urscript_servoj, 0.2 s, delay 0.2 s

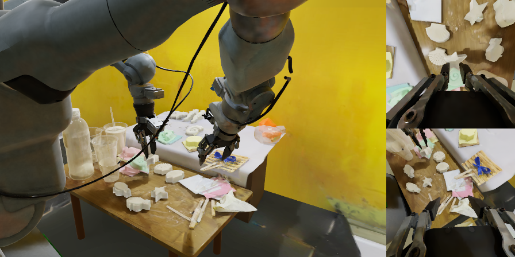R joints 74 28 -130 112 70 -20 -31, 420 -213 144, 19 46 -87, 93 -37 0, 69. L joints -48 -66 102 -104 -68 43 28, 403 44 74, -1 -11 -99, -100 7 0, 21. Camera -167 -687 540, 68 63 -37, 68 -73 1
servoj([1.2972, 0.4851, -2.2693, 1.9552, 1.2173, -0.3477, -0.5348]) # right
rq_move(81) # right
servoj([-0.8356, -1.1517, 1.7731, -1.8088, -1.1848, 0.7468, 0.4854]) # left
rq_move(201) # left

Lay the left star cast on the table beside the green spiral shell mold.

rq_move(79) # right
servoj([-0.8206, -1.2299, 1.8213, -1.9068, -1.3796, 0.7432, 0.2422]) # left
rq_move(255) # left
